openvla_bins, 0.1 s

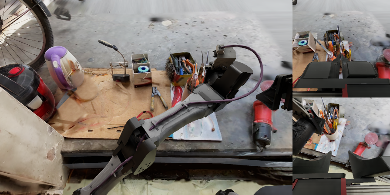R 389 -11 502, -21 -36 91, 97 -19 15, 59. L 254 -97 642, 9 -65 75, 99 4 -9, 3. Camera 700, -2 -59 -80

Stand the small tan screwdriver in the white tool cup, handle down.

128 128 128 128 128 128 176 127 131 132 127 128 127 0
